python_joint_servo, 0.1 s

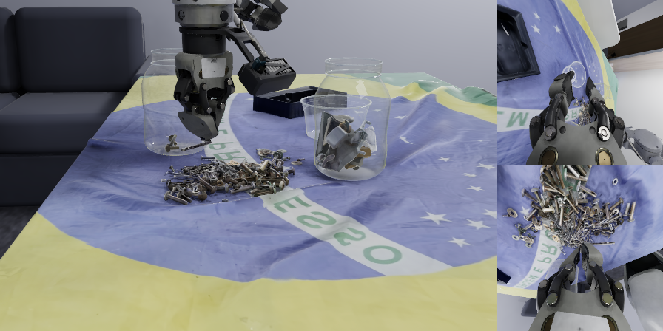R joints 11 -96 -44 -73 151 40 -32, 373 36 63, 0 2 -100, -75 -66 -2, 3. L joints 83 -24 -71 -97 -32 6 -8, 513 382 203, 85 -28 -45, 22 -60 77, 20. Camera 371 -774 266, 7 95 -29, 100 -7 0
right.servo_j([0.188, -1.670, -0.761, -1.280, 2.634, 0.696, -0.553])
right.gripper.move(0.003)
left.servo_j([1.440, -0.411, -1.233, -1.694, -0.555, 0.104, -0.148])
left.gripper.move(0.020)

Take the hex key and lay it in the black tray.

right.servo_j([0.238, -1.590, -0.723, -1.332, 2.651, 0.676, -0.508])
right.gripper.move(0.000)
left.servo_j([1.471, -0.397, -1.230, -1.787, -0.551, 0.138, -0.119])
left.gripper.move(0.022)
